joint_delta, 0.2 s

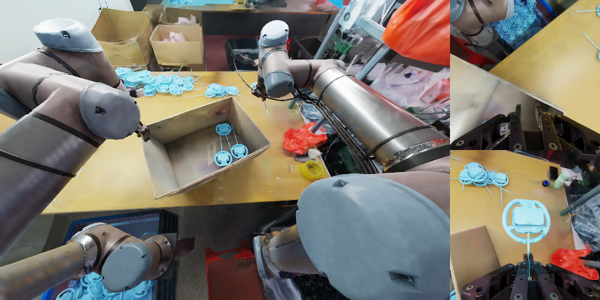R joints 91 -80 88 -116 -103 179, 633 -216 315, 29 -22 -93, -2 -97 23, 4. L joints 67 -107 103 -86 -87 17, 398 298 338, 3 4 -100, 63 77 5, 29. Camera 75 18 755, 51 -5 -86, -5 -100 3

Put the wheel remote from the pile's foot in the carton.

R596410540559471480496 L676475535457501829499
